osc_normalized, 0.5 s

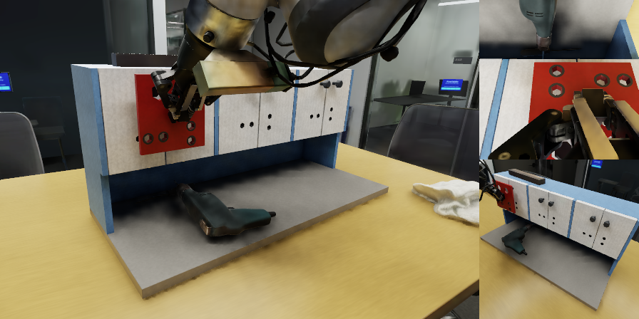R 561 381 264, 64 11 -76, -16 99 1, 21. Camera 43 545 360, 83 -46 -31, -47 -88 3

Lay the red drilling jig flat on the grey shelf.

[-0.160, -0.264, -0.099, -0.315, 0.122, 0.295, 0.99]
